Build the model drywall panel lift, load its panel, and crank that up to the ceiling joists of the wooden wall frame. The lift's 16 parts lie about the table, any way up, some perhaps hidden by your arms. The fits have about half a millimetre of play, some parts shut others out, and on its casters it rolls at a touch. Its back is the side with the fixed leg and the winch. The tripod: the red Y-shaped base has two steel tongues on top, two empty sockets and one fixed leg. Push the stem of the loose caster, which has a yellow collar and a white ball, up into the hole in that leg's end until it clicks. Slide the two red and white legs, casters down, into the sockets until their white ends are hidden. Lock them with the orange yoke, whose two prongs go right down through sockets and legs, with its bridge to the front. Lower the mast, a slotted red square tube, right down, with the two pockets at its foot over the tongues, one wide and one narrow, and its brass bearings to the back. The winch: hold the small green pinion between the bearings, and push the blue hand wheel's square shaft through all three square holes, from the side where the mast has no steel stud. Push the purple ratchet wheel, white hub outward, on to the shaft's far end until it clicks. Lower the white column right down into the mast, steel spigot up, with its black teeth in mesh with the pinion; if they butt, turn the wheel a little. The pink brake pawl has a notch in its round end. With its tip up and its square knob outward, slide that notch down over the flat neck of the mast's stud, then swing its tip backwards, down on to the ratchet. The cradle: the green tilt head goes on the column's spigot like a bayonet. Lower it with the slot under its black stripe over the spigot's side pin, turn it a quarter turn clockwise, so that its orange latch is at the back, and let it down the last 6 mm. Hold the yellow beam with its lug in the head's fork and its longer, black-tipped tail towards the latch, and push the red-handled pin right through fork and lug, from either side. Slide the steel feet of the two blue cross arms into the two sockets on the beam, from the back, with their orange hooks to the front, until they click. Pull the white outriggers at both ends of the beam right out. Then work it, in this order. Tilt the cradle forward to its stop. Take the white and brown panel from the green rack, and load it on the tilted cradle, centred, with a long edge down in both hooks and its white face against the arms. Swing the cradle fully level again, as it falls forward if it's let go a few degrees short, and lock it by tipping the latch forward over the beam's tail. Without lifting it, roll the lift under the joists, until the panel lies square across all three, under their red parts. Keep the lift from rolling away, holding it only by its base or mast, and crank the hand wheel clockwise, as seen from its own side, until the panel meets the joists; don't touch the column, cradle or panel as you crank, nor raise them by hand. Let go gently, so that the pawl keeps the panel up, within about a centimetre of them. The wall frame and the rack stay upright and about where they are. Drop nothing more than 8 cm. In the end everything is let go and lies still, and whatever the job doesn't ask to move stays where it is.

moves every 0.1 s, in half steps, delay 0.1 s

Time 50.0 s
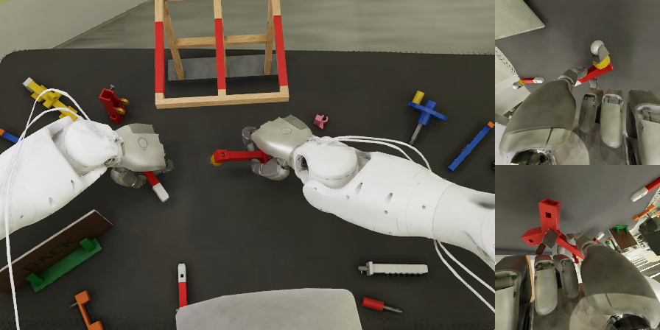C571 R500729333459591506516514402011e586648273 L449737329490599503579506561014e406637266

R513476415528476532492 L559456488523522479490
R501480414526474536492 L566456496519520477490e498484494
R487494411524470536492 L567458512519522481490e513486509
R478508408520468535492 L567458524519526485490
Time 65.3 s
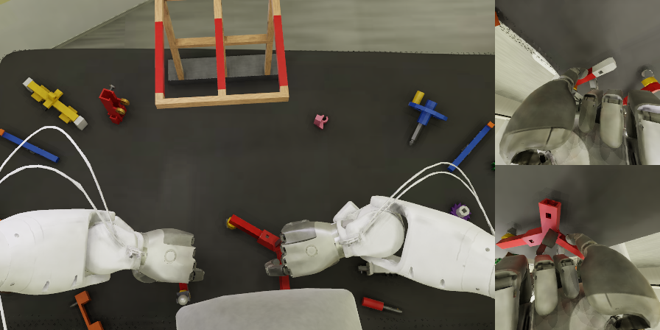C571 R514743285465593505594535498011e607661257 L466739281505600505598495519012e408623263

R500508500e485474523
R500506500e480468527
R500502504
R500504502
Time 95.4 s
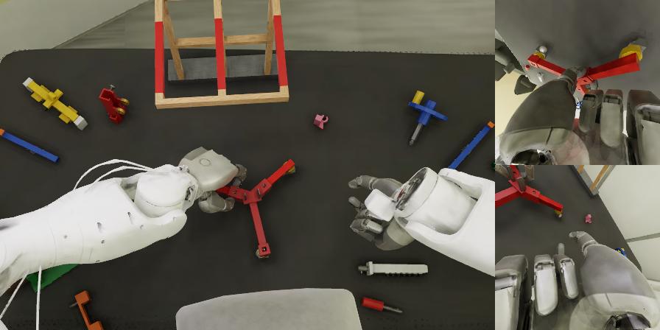C571 R546721314435552556492423563023e611627251 L490740320525597493527500596019e408650267

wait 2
L500502498
L500506498
L500506498
L500508500
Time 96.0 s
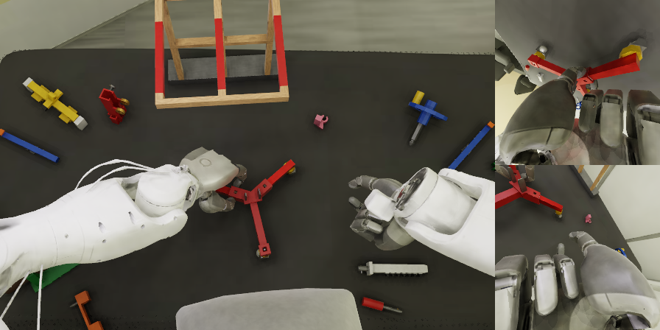C571 R546721314435552556492423563023e611627251 L490740320525596493527500596019e408651268

L500508500
L500508498
L500504500
hold
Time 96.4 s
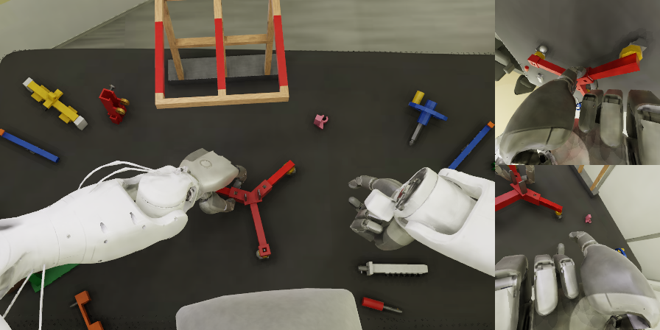C571 R546721314435552556492423563023e611627251 L490741320525596493527500596019e408651268

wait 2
L500500498500500500517
L500500500500500500517
L500500500500500500514
hold
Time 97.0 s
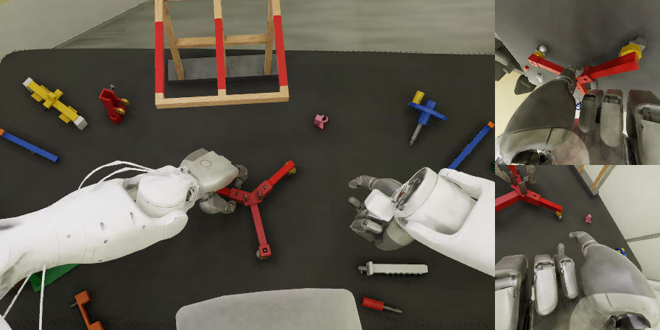C571 R546721314435552556492423563023e611627251 L490741320526596493527500596029e408651268

hold
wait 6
L490478499
L480454497496500502500
L463448488488496505500
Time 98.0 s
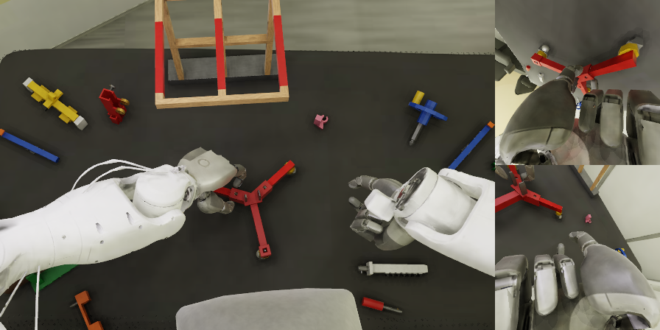C571 R546721314435552556492423563023e611627251 L488738320525597492527501596030e406649266

L449452477481494509500
L436458460477492511500
L429464448473490508500
L427470441476484497500
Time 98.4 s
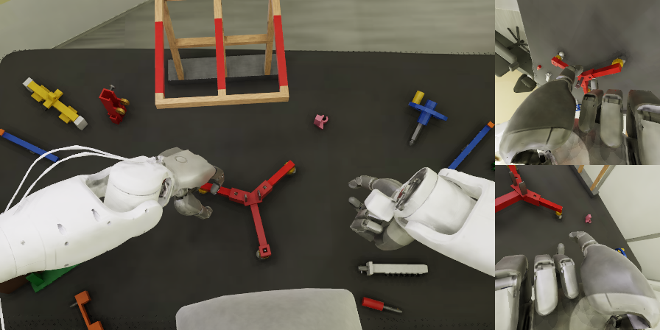C571 R546721314435552556492423563023e611627251 L477728312519596478522517596030e398643258

L430474436483480487500
L424482437493474480500
L419486441502472474500
L413494447507472478500
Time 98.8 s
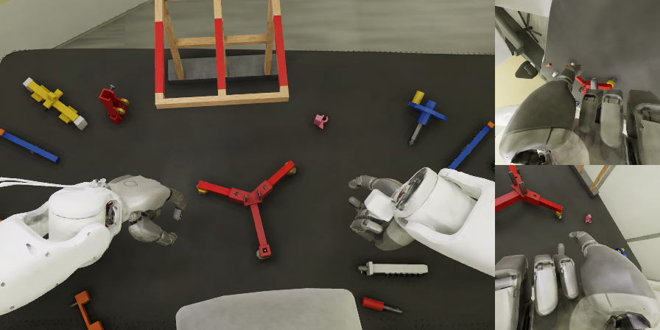C571 R546721314435552556492423563023e611627251 L461724298534590473509525596030e385642236

L408498456511472483500
L406504460511472491500
L406510460510472499500
L410520456510472507500
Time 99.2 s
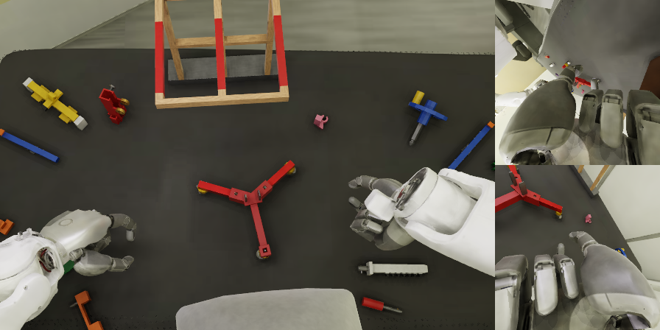C571 R546721314435552556492423563023e611627251 L441724289546588489491517598030e380647206

L413528455509472511500
L421536449507472514500
L431544444505472518500e517468449
L440552440503470522500e512460473
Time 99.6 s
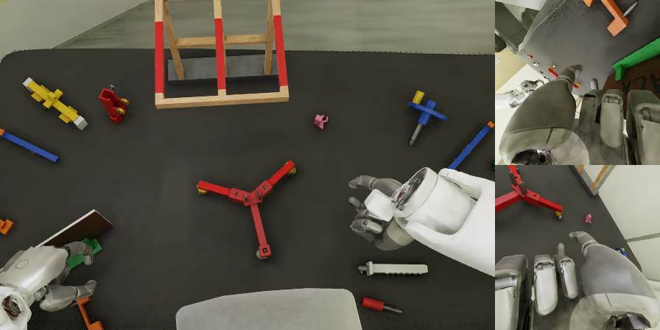C571 R546721314435552556492423563023e611627251 L425729280540592502473510596030e384648187

L444558434503470522500
L470532462501484512500
L495506490e498490506
Le498492508
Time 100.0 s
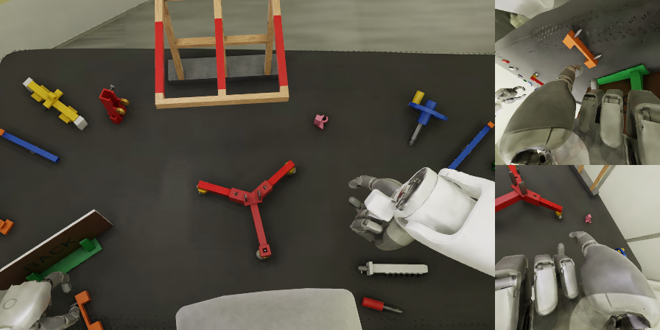C571 R546721314435552556492423563023e611627251 L414739268526596510454503589030e386642182

hold
hold
hold
L502508502
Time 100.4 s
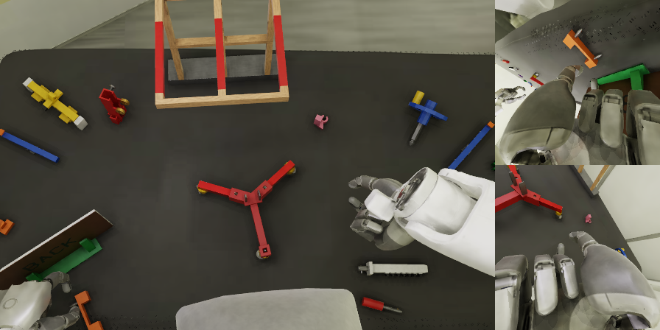C571 R546721314435552556492423563023e611627251 L414739269526596510454503589030e385641183

L504516502502498502500
L504518504
L504516504e488492537
L504514502e488488539
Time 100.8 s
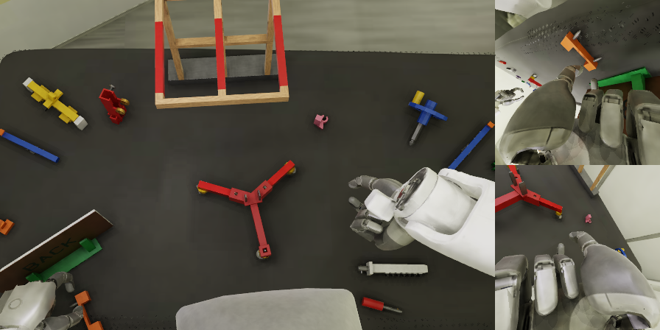C571 R546721314435552556492423563023e611627251 L415742269525596511453502588030e384642186

L504510498
L502508502502500502500
L502510502
L502510502
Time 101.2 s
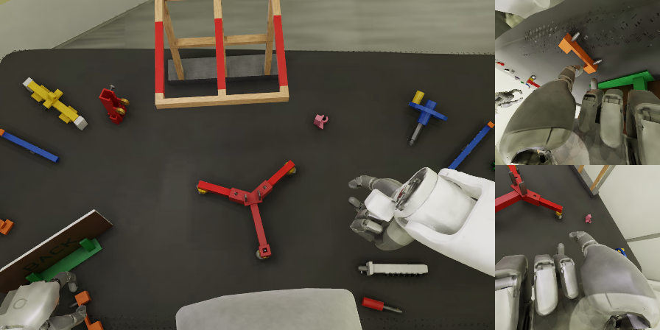C571 R546721314435552556492423563023e611627251 L415744269524596512453501589030e382641191

L502508502
L502508502
L502508502e495498520
L502506502e495496520
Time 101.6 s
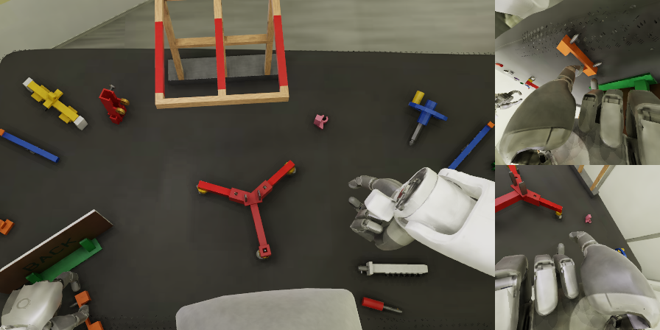C571 R546721314435552556492423563023e611627251 L416746270524596512454501589030e381642194

L500504500500498502500
L500506500
L502508500
L502508500
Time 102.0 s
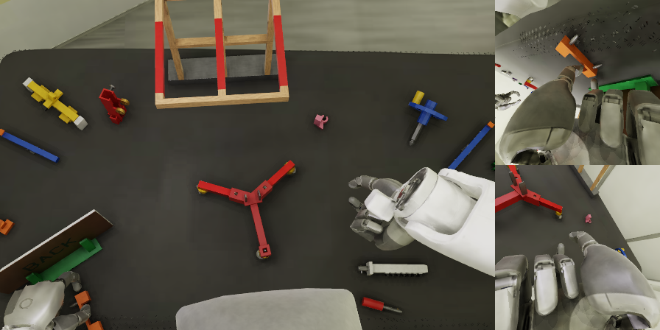C571 R546721314435552556492423563023e611627251 L416747270523597512453500588030e381642197

L502506502
L502506502
L500506502
L500502500500500500495
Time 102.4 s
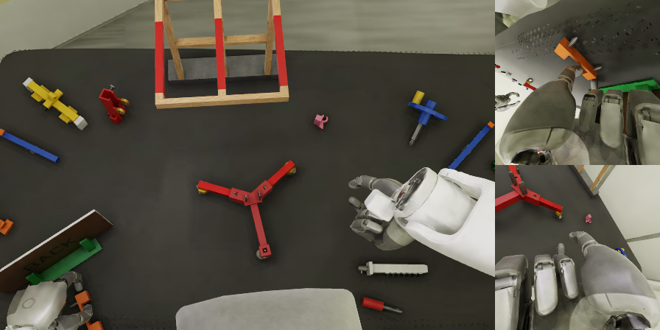C571 R546721314435552556492423563023e611627251 L417749270523597512453500588030e380642199

L500500500500500500495
L500502500500500500494
L500504500500500500495
hold
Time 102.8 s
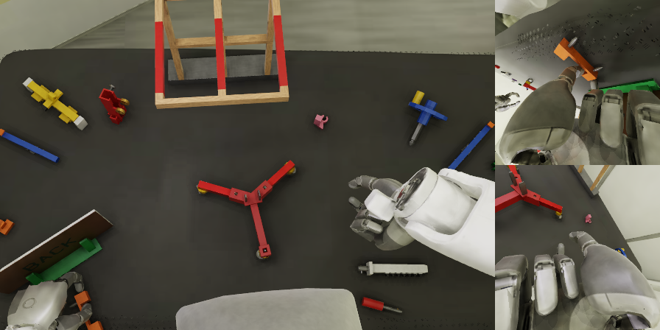C571 R546721314435552556492423563023e611627251 L417749270523597512453500588024e380642200

L500502500
L500502500500500500479
L500502500500500500478
L500500500500500500486
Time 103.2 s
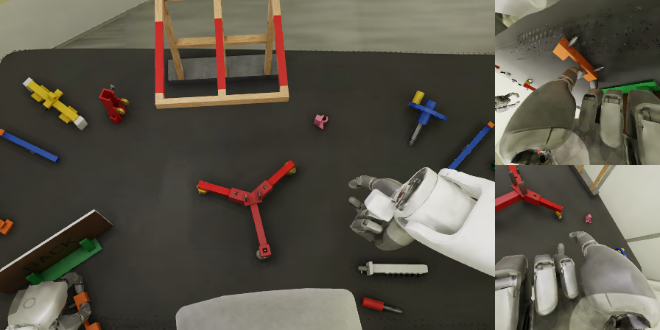C571 R546721314435552556492423563023e611627251 L417750270523597512453500588018e380643200

L500500500500500500486
L500502500500500500486
hold
hold
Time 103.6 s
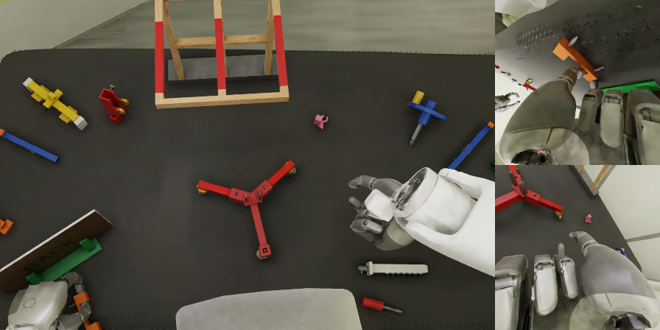C571 R546721314435552556492423563023e611627251 L417750270523597512453500588018e380642200

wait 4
R498500498504496498500 L502478500
R494500496506492498500 L504456500500502498490
R487502491516486497500 L508460502500504494490
R479502485526480494500 L512472503500504494490
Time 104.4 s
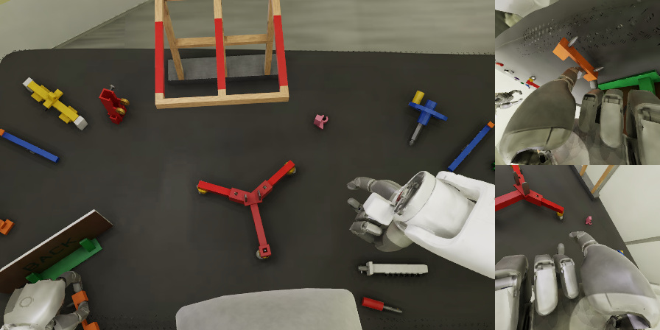C571 R546722314434551555490421561023e611626251 L417745270524596512454500589018e381641195

R475504480533474492500e498496502 L518482505500506492490
R471504478539468492500e496500504 L520490505501508490490
R471504478541468492500 L520492507501508490490
R473506478541470492500 L522492507501508490490e497494516
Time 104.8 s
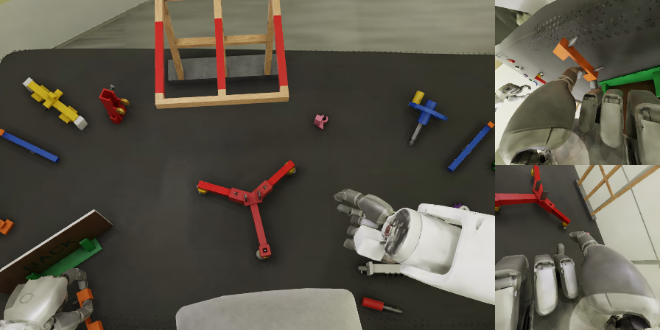C571 R540722309424540552473409531023e611627251 L421741271531594510458504591018e382640193

R475506480541470492500 L522492505501508490490e497492518
R477506483541470492500 L522492503501508490490
R477506485541470492500 L522492505503508490490
R477504485541470492500 L522492507501508490490
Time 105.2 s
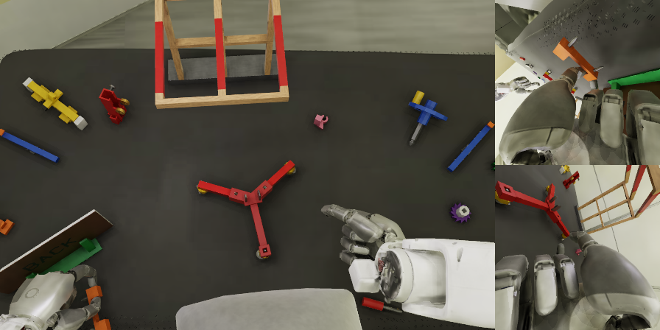C571 R534723305415529544465407494023e610630254 L426739272539592509464506593018e381640195

R479504487543470491500e506536504 L522492507500508492490
R481504487543470491500e510544499 L522492507502508492490
R483504489541472492500 L522490505501508490490
R481502489541472492500 L522490505501508490490
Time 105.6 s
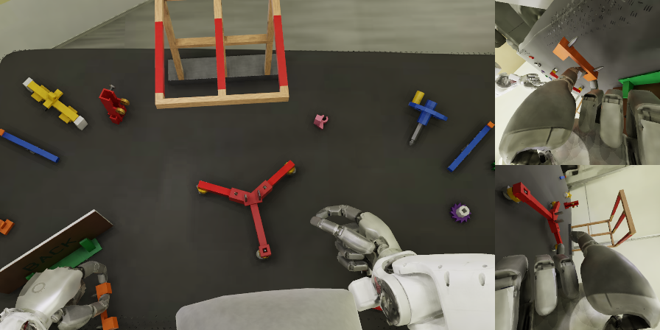C571 R530724303409523533464416460023e610636256 L430737273545589507470508595018e381640197

R477500487543472491500e502536504 L522492507503508490490
R473498486543472491500e517550487 L522492507503508490490
R473496486543474493500 L522492505501508490490
R471496484543474493500 L522492505501508490490
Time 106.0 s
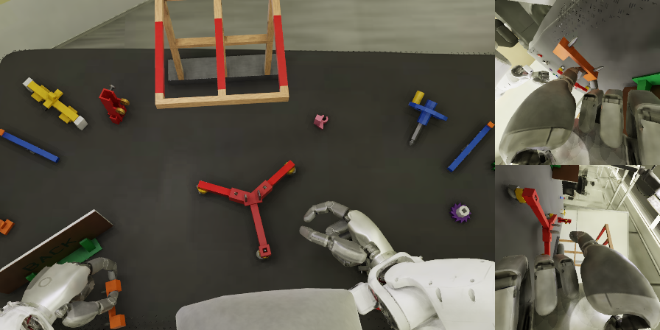C571 R524723300404521518473440425023e610645256 L436735275553585505477509597017e380641199

R465494482543474493500 L522492507502508492490
R461492480545474493500 L522492507502508492490
R457488477545476493505e498538496 L522492505501508490490
R455488475545476493505 L520492505501508490490
